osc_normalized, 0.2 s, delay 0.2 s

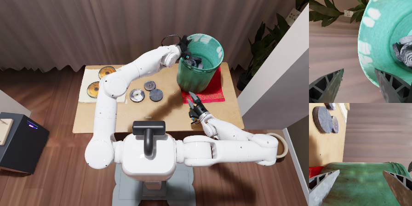R 417 -243 191, 89 46 -7, 7 3 100, 78. L 642 -227 430, 71 -60 -35, -28 21 -94, 53. Camera -191 -34 1238, 47 1 -88, 0 -100 -2

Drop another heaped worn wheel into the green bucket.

[0.000, 0.000, 0.000, 0.000, 0.000, 0.000, -0.97, -0.023, 0.070, 0.007, -0.065, 0.024, 0.079, -0.68]
